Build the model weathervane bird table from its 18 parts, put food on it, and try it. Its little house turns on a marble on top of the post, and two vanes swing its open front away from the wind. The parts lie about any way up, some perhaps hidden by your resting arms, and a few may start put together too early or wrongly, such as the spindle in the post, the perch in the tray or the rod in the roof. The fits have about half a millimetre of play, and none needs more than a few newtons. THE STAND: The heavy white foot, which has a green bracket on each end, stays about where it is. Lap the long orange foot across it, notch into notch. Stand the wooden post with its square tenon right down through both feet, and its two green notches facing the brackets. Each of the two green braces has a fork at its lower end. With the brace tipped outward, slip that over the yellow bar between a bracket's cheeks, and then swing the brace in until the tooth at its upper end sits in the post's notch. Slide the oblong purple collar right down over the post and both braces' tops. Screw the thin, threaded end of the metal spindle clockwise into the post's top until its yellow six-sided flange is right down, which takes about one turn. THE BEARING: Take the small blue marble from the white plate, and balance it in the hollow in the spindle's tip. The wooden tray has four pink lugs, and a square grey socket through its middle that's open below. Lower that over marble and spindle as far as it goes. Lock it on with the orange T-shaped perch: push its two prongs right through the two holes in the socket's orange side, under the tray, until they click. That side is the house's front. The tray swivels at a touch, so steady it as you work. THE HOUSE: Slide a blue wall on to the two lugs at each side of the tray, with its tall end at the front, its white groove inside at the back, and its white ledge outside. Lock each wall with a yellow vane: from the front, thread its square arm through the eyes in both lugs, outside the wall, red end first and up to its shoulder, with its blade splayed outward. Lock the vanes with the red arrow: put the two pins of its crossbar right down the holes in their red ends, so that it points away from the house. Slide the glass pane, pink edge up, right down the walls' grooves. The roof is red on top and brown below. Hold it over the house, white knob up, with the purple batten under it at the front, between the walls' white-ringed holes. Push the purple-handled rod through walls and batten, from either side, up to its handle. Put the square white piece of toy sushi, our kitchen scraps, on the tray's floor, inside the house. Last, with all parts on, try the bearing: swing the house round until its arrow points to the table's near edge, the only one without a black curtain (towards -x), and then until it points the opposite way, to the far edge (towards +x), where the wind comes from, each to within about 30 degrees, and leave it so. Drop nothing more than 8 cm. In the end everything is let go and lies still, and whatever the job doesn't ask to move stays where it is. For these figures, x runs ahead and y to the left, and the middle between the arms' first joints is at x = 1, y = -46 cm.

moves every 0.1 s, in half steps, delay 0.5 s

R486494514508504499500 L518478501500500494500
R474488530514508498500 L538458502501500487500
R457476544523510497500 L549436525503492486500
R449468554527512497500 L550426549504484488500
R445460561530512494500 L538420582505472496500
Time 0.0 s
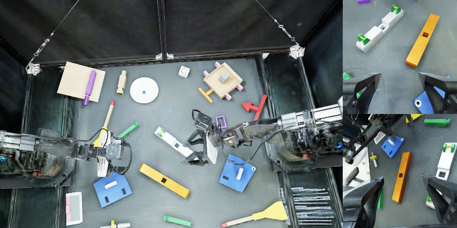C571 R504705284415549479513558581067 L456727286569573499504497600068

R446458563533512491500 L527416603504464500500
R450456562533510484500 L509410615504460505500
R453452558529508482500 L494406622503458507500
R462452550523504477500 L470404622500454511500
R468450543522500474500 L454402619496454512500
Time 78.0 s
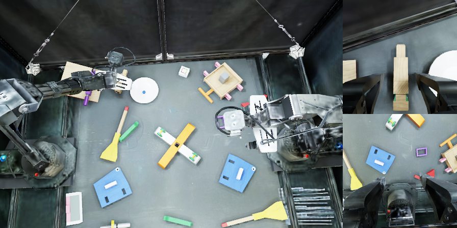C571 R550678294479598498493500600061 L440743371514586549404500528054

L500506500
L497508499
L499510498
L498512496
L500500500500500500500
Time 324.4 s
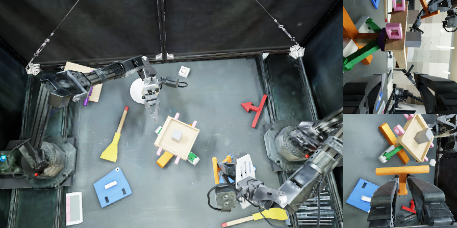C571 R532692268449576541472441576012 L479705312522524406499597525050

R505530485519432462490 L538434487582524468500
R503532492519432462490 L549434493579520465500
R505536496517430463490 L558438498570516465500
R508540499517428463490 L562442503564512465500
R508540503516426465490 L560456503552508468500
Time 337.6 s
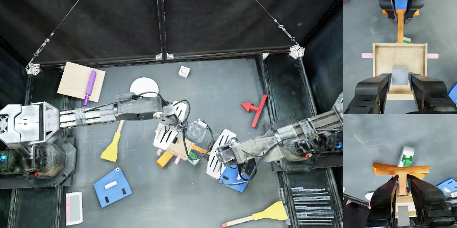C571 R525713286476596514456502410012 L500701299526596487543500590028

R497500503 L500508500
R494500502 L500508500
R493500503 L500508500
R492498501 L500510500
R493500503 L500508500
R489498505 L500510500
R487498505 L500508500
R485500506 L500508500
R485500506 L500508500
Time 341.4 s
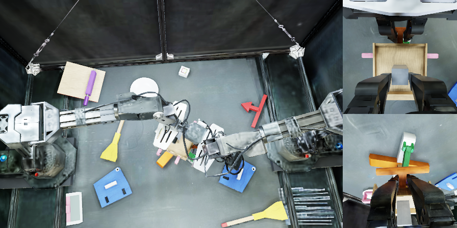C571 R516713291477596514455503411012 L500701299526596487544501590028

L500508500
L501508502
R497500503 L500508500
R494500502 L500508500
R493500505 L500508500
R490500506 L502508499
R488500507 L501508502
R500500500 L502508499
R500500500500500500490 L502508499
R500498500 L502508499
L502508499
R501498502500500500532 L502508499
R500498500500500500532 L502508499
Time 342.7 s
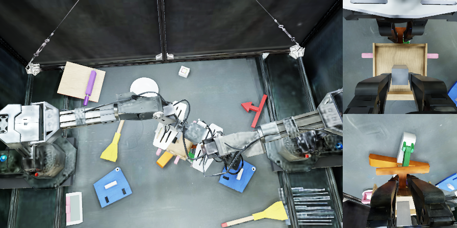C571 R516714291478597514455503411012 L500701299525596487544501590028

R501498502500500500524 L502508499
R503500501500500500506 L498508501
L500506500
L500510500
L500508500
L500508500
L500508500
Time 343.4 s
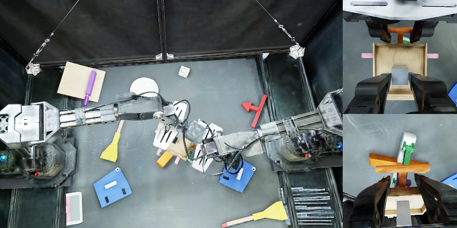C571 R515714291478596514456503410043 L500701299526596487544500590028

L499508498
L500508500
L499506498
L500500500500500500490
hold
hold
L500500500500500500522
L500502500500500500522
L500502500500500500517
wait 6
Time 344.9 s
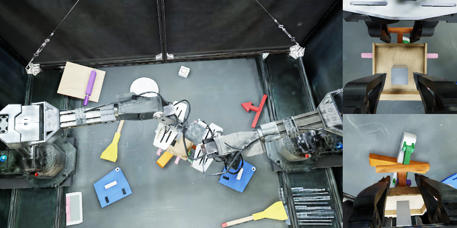C571 R516714291478596514456503410043 L500701299526596487544501590048

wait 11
R503484497 L496484502
R507468495 L491468504
R512446493 L484440509
R513426488 L485412511
R540428488493520505500 L468394507497494499494
R571440494488542507500 L451388501494486502494
R582456499482560508500 L425430470491472515500
R585474502478568505500 L405476444487462525500
R573482504478572505500 L395518424487458531500
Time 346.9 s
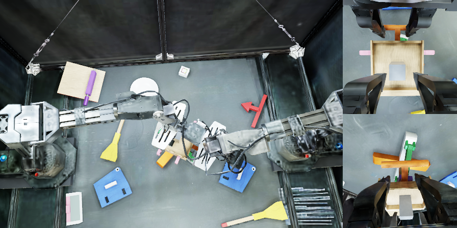C571 R518706291479597515454504411043 L498697299523596486545502589048

R564484502476574505500 L393540419488460535500
R552484500476574504500 L394554422493460535500
R546484501477574503500 L398560425497462536500
R542486502477574503500 L402568430501462534500
R538486502477574503500 L405574433505464533500
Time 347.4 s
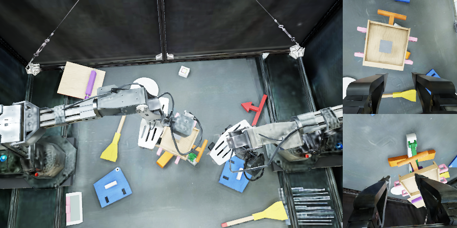C571 R534695292478597513419489442043 L481688292512598483520514597043

R536486503477576501500 L412578439508466531500
R535484505477576501500 L417580441508470529500
R532482504477576501500 L427574450511474526500
R530484505476576499500 L435568458509476522500
R525482503476576499500 L445560466509482518500
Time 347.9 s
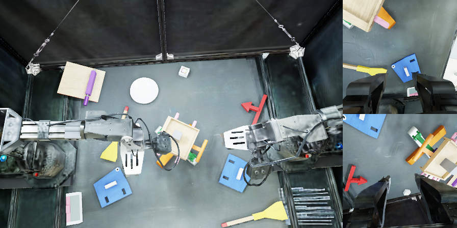C571 R545690293478597509403477501043 L459702276490598482484517597043

R521480504476576499500 L452556472509484516500
R512478502477572501500 L464552480505490513500
R504476500477570501500 L473546487504496509500
R495478498479562502500 L482536494502498506500
R486478497483556501500 L488526496
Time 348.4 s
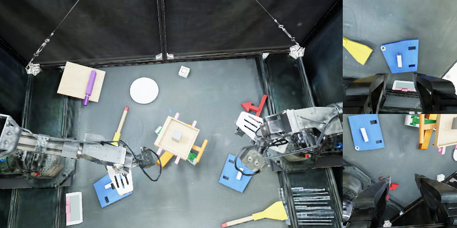C571 R553685294479598505423481560043 L444718265477596485461505592043

R480482498485546500500 L491516499
R475486497487542499500 L492510501
R475490497488534498500 L494506500
R475492497490528497500 L494506500
R477494497493518499500 L493506499
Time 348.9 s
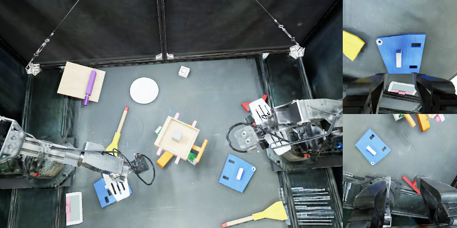C571 R555681294479598500465492593043 L440726262474595486457502590043

R480496498495512498500 L493504499
R482498499497508499500 L494504500
R485500500 L494506500
R487500499 L494506500
R489500500 L494504500
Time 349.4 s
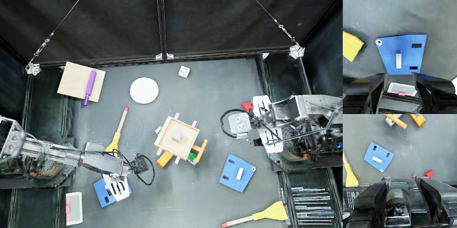C571 R552678294479598498489499599043 L440726262474595486457502590043

R487500501 L494504500
R487500501 L494504500
R489500500 L494506500
R488500498 L494506500
R488500498 L494506500
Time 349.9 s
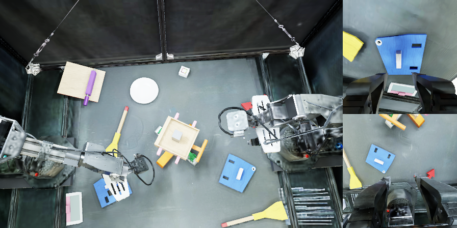C571 R552678294479598498492500600043 L440727262474595486457502590043

R488500498 L496504500
R489500500 L494504500
R487500501 L494504500
R491500499 L494506500
R491500499 L494504500
R491500499 L496504500
R493500499 L494504500
R493500499 L496504500
R491500499 L494506500
R492500501 L494506500
R493500499 L494504500
R493500499 L494504500
R493500499 L494504500
R494500500 L494504500
R494500500 L494504500
R494500500 L496504500
R493500499 L488516498
R493500499 L485526495
R494500500 L478538494502500506500
R494500500 L478542494502500506500
R494500500 L478542494502500506500
R494500500 L481538495
R496500500 L483532496
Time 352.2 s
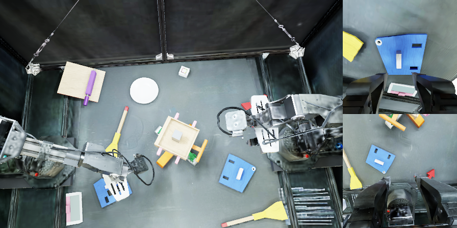C571 R551678294479598498492500600043 L439728261474595486457502590043

R496502500 L486526497
R494500500 L487520499
R496500500 L487514501
R496500500 L489510500
R494502500 L491508499
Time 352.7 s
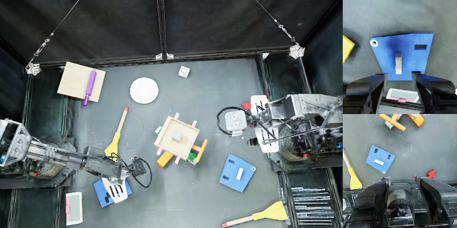C571 R551678294479598498492500600043 L436735260473595486457501590043

R496500500 L491506499
R496500500 L490506502
R494500500 L492504501
R496500500 L492504501
R496500500 L492504501
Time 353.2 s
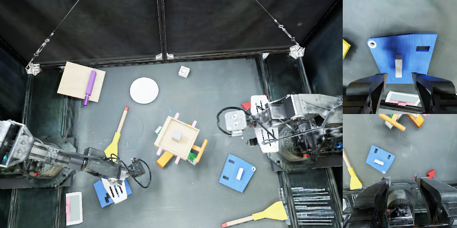C571 R551678294479598498492500600043 L436737260473595486457501590043

R495500498 L492504501
R496502500 L492506501
R496502500 L492504501
R496500500 L490506502
R494500500 L492504501
R496500500 L492504501
R496500500 L492504501
R496502500 L492504501
R496500500 L492504501
R496500500 L494504500
R496498500 L492504501
R496500500 L492504501
L492504501
L492504501
L492506501
L492504501
L492504501
L492504501
L492508501
L492510501
L490512502
L489512500
L490514502
L489514500500500506500
L492512501
L492510501
L493510503
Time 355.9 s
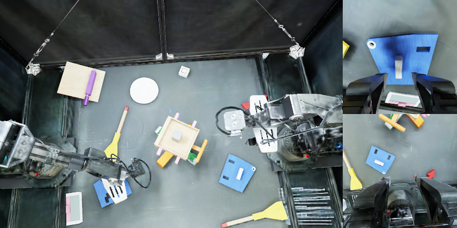C571 R550678294479598498492500600043 L436738260473595486456501590043

L492510501
L490510502
L490512502
L493510503
L493510503
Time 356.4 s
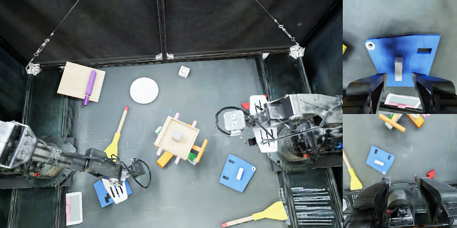C571 R550678294479598498492500600043 L435740260472595486456500590043

L491512504
L490512502
L500500500500500500500
hold
L500498500
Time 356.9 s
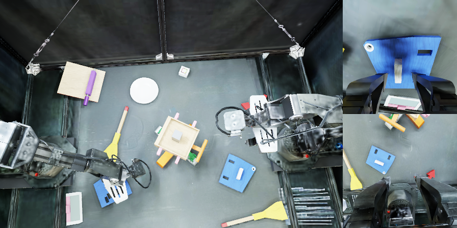C571 R550678294479598498492500600043 L436741259473595486456501590043

L498498501
hold
L498498501500500500460
L496498502500500500460
L498498501500500500473
L496498502501500502489
L496498502501500502489
L496498502501500502489
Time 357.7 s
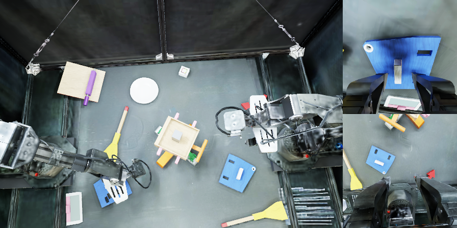C571 R550678294479598498492500600043 L436741259473595486456501590027

hold
L496498502
L496498502
L496498502
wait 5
L500484500
L500468500
L507448501498502496490
L517430499497506493490
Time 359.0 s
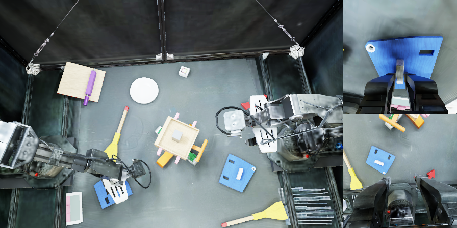C571 R550678294479598498492500600043 L436741259473595486456501590012

L546416501492518482490
L568410502490530470490
R494492492502492504494 L588402503488538460490
R484482483506484508494 L597396505490542454490
R472468468509468518500 L601392508492544454490
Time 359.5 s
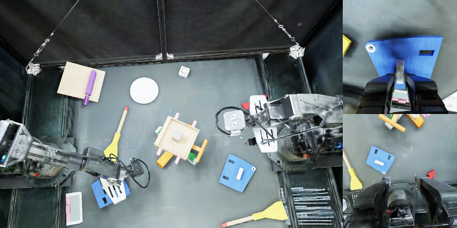C571 R550678294479598498492500600043 L435733260473595486457501590012

R461458458514458523500 L601392508494544453490
R449444443517446530500 L601390508498544453490
R440434434522438537500 L602388506502544452490
R435424425526432541500 L602388506504542451490
R431420422526430543500 L603386507505542450490
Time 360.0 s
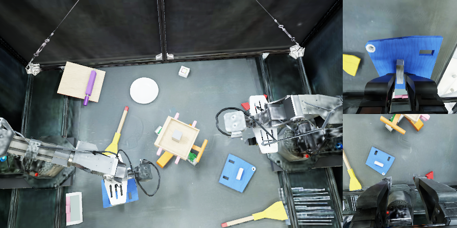C571 R548676292475597499485497599038 L451713260494598483488516598012

R432420424526434543500 L599390509508540451490
R433420426525436544500 L596396508510536455490
R440426432524444542500 L589410507511532459490
R447434435520450539500 L580420506511528463490
R456442445518458534500 L572428507510524468490
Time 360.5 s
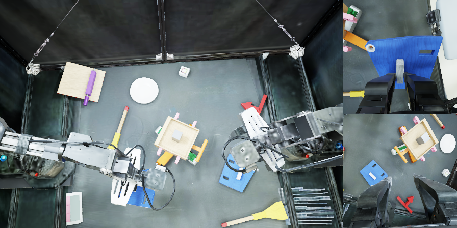C571 R535662279451587497445472579038 L471690261521596481528513595012

R461450451514464529500 L564436508510520472490
R465474462508478518500 L554448506507514475490
R469494472503488512500 L546458507507510480490
R479504481500494506500 L536468503505508485490
R486504486 L528474504504506488490
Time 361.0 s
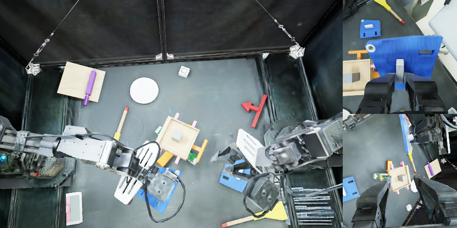C571 R522648265431571486431442543038 L488671261542588480553494585012

R492506492 L521482504503504490490
R498504494 L517490504501502493490
R501504497 L515492505
R501502497 L515492505
L512492504
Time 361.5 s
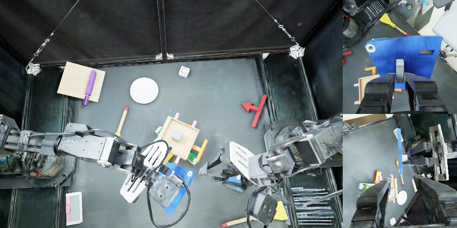C571 R516645261427566482433434534038 L494664262550584480559484579012

L512492504
L512492504
R501504497 L512492504
R501504497 L512492504
L512494502
L507496501
L503498501
hold
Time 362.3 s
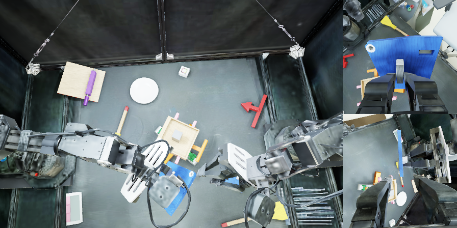C571 R515646260426565482433434534038 L495663262551583480559483579012

L503498501
hold
hold
hold
hold
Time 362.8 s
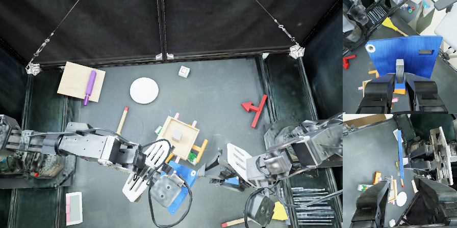C571 R515646260427565482433434533038 L496662262553583480559482579012

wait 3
R491506499
R480512498500498500500
R467522494
R458530498502500499500
R461530499
R465530499
R471524499
R477520503
R484514504
R486510503
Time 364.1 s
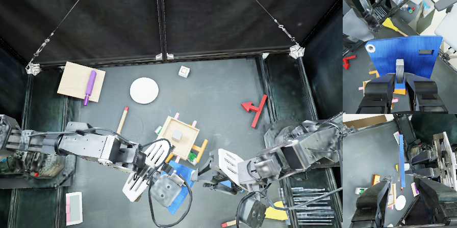C571 R510650258427565480432433531038 L496662262553583480559482579012

R491508504
R492506508
R494504507
R495502509
R494504507
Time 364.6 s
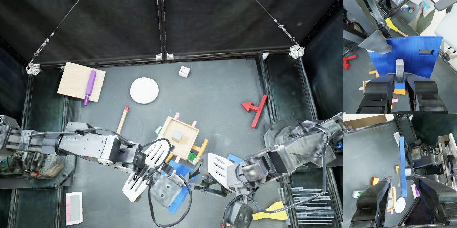C571 R506653257427565480432433531038 L496662262553583480559482579012

R496504506
R494502507
R496504506
R494504507
R494504507
R494506507
R494502507
R496504506
R495504509
R494502507
R494502507
R496504506
R495504509
R495502509
R494504507
R494502507
R494504507
R494502507
R497502508
R495504509
R494506511499504498481
R492508512497504499481
R492508512497504499490
R493504509
R495502509499502498480
R496502506499502498480
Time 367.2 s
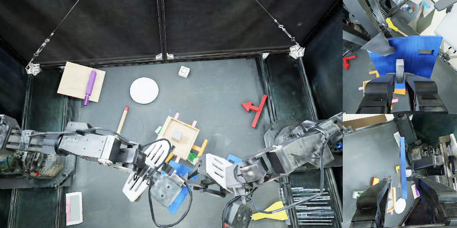C571 R506653257427565480432433531030 L496662262553583480559482579012

R495502509499504498492
R495502509499504498493
R497502508499504498492
R497502508
R497502508
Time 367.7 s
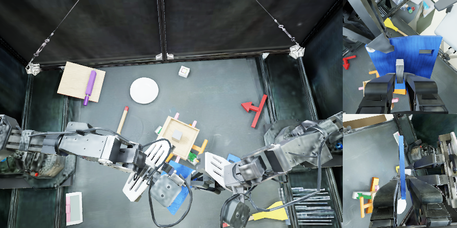C571 R505654257427565480432433532008 L496662262553583480559482579012

R495502509
R495502509
R496502506
R494502507
R496500506
R496500506
R496500506
R496500506
R496502506
R496500506
R496500506
R496500506
R496500506
R496500506
R496502506
R496500506
R496498506
R495502504
R496502506
R496500506
R496500506
R496500506
R495500504
R495500504 L500500500500500500514
R495500504 L500500500500500500514
R495500504 L502500499500500500511
R497496503
R499494503
R498494501
R498496501
R498494501
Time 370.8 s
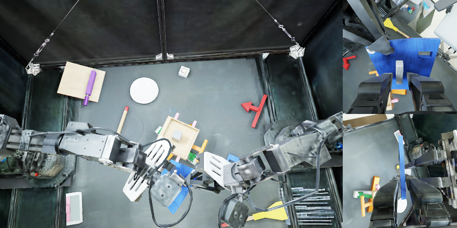C571 R505655258427566481432434532008 L496662262553582479559482579024

R498494501
R498496501
R498496501
R498494501
R498496501
R498496501
R499496498
R497494499
R500496500
hold
R499496498
hold
R499496498
hold
R500496500
R500496500
hold
L491484504
R499496498 L482472508
L469446513
L457426518
R498510501511494500492 L469440560499490509526
R494518502520490501492 L485466601501484519526
R492534506536484498492 L503512628501478528514
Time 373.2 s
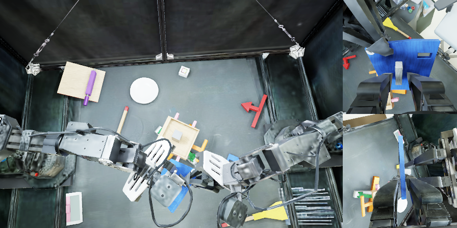C571 R505655258427566481432434533008 L496662263551583480560482578024

R490548508546482496492 L513550631500478532500
R488562507560474495492 L512572614500480530500
R489568505569466493492 L511582601498484527500
R488578507574462491492 L508580583496488521500
R487582510576462490492 L506580571495488519500
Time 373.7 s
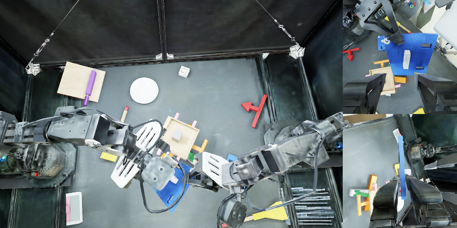C571 R503656259427567485432431523008 L491653276545588484555487582050

R487582510577460488492 L504574552495490515500
R489580509578458485492 L503570540496494512500
R489580511576458484492 L504560520499498507500
R489578511574458485492 L504554509
R492570512567462485492 L501540502
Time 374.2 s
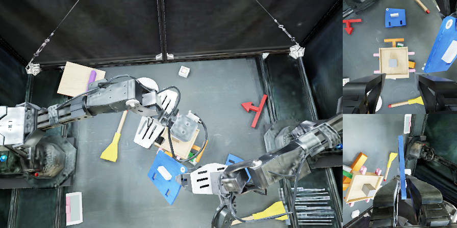C571 R499669262431573503430435472008 L494669297530595487546498589050

R496564512563464485492 L499530503
R498554512555468486492 L496518502
R501548513549470488492 L496512502
R511534521533480491492 L494510500
R518520529521488493492 L494510500
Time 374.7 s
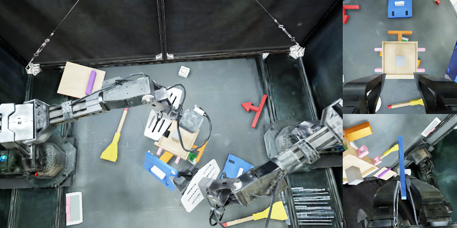C571 R495684265435573522441471425008 L496681301526596487543500590050

R519512531512494497492 L494506500
R517500530508496499492 L496506500
R512494523506498500492 L494506500
R511494517 L496504500
R509494511 L496504502
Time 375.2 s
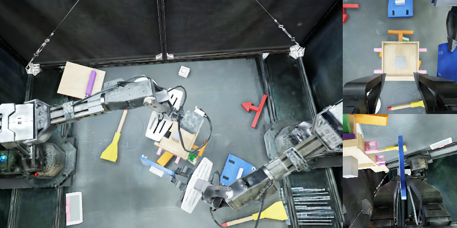C571 R495693267436570531455498411008 L497682301526596487543500590050

R510494509 L496504502
R508494510 L496502502
R508494510 L496502500
R508494510 L496504500
R508494510 L496502500
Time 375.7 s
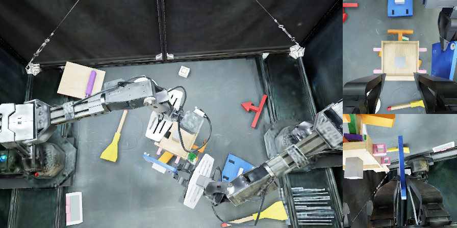C571 R496694270436570531455499411008 L496683301526596487543501590050

R508494510 L496502500
R508496510 L496502500
R508494510 L496502500
R508496508 L496504502
R504496505
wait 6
